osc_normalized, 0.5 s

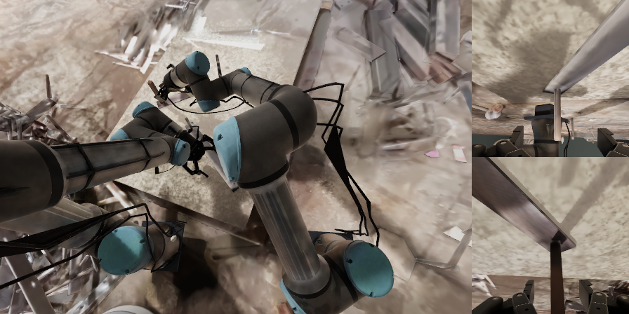R 622 399 85, 13 76 -64, -99 17 -1, 56. L 279 112 93, -45 -77 -45, 86 -50 0, 88. Camera 60 -7 758, 37 6 -93, 6 -100 -5

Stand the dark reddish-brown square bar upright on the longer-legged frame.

[-0.023, -0.130, 0.113, -0.003, 0.003, -0.001, -0.99, 0.000, 0.000, 0.000, 0.000, 0.000, 0.000, -1.00]
